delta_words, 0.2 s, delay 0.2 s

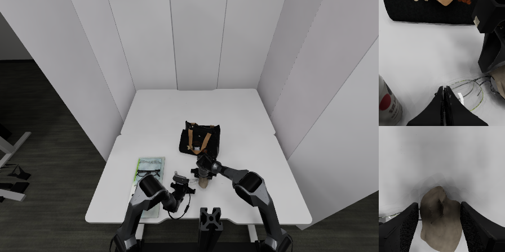R 64 940 477, 2 99 15, 98 0 -17, 52. L -31 957 457, 33 51 79, 94 -8 -34, 0. Camera 973, -1 72 69, 100 2 0

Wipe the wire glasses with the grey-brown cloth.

R right 28 up 33 near 2 tipaway 0 close 11 L left 1 up 45 near 13 tipnear 1 cw 3 tipleft 1
